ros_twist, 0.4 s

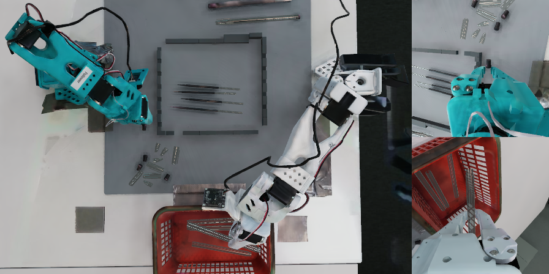R -281 -55 134, -60 38 -71, -74 9 67, 8. L -83 101 45, -22 -28 -93, -11 96 -26, 7. Camera -117 -19 865, 1 2 -100, 5 -100 -2

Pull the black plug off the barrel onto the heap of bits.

right_twist: {linear: {x: -0.059, y: 0.004, z: -0.094}, angular: {x: -0.03, y: -0.26, z: 0.23}}
right_gripper: {position: 0.000}
left_twist: {linear: {x: -0.065, y: 0.011, z: -0.020}, angular: {x: 0.19, y: 0.00, z: -0.08}}
left_gripper: {position: 0.000}
